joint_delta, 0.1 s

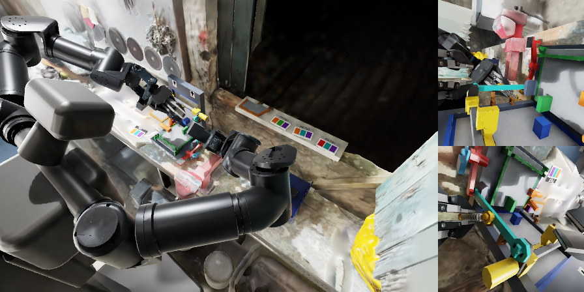R joints 83 -140 -52 -106 -43 0 -3, 481 4 91, 38 76 -53, 82 -1 57, 12. L joints 61 117 50 -123 -98 -12 21, 415 76 212, 19 -82 -54, 97 24 -1, 20. Camera 12 -461 824, 48 41 -77, 65 -76 0

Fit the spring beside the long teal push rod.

R508497500512501490502488 L500500500500500500500501
